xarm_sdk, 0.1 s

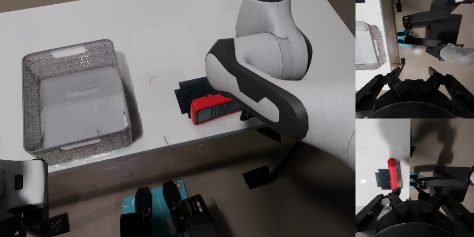R 559 -225 216, -4 1 -100, -100 -7 4, 85. L 327 256 318, 0 1 -100, -100 -2 0, 85. Camera 148 20 901, 50 -11 -86, -21 -98 0
right.set_servo_cartesian([559.1, -225.0, 215.8, 177.7, 0.9, -85.8])
right.set_gripper_position(850)
left.set_servo_cartesian([326.8, 255.7, 317.8, -179.9, 0.7, -89.1])
left.set_gripper_position(850)

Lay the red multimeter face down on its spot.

right.set_servo_cartesian([606.6, -219.3, 193.0, 176.7, 0.5, -83.8])
